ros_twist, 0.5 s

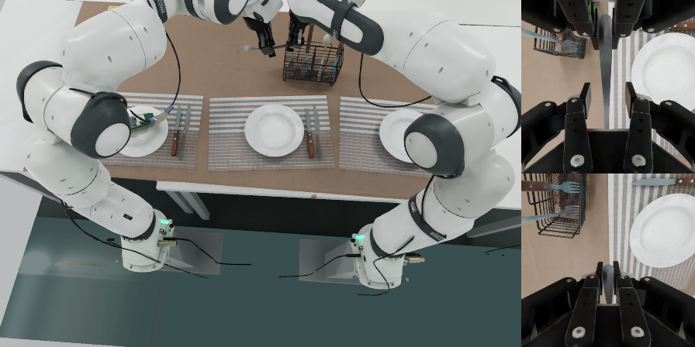R 518 -50 264, -2 18 -98, -100 -8 0, 14. L 510 8 257, 3 -32 -95, -100 -9 -1, 40. Camera -184 -3 1022, 35 2 -94, 7 -100 1

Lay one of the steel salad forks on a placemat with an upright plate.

right_twist: {linear: {x: 0.000, y: 0.000, z: 0.000}, angular: {x: 0.00, y: 0.00, z: 0.00}}
right_gripper: {position: 0.000}
left_twist: {linear: {x: 0.001, y: 0.000, z: -0.001}, angular: {x: 0.00, y: 0.00, z: 0.00}}
left_gripper: {position: 0.040}
